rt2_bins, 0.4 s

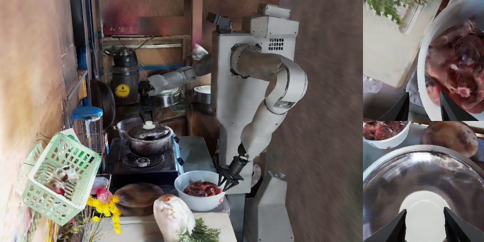R 484 -54 300, -12 66 -74, 98 19 1, 42. L 158 398 139, 49 -3 -87, 40 -88 26, 35. Camera 479 1804 983, -9 -94 -34, -100 9 0

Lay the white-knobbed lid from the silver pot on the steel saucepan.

0 128 102 151 128 130 125 255 128 128 128 128 128 128 153
